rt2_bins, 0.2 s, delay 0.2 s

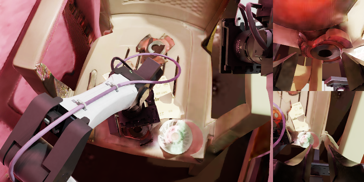R 294 -178 294, 52 5 -85, 9 -100 -1, 30. L 200 20 29, -1 -1 -100, 29 -96 0, 87. Camera 13 1 801, 37 3 -93, 7 -100 0

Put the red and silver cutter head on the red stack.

0 128 128 128 128 128 128 168 128 128 127 128 128 128 1
